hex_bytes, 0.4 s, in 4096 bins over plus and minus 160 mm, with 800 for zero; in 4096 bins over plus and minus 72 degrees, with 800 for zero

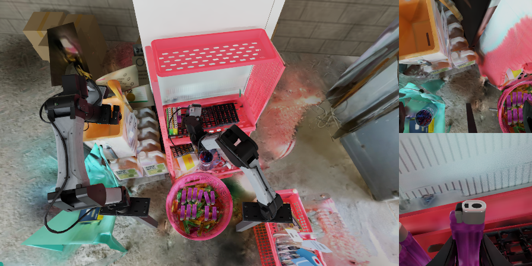R -49 927 640, -19 25 95, 96 23 14, 21. L -348 678 448, 4 88 47, 100 -1 -6, 98. Camera 981, 0 88 48, 100 0 0

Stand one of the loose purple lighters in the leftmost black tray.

7997FB83183482A7BBD91800800800800800800000
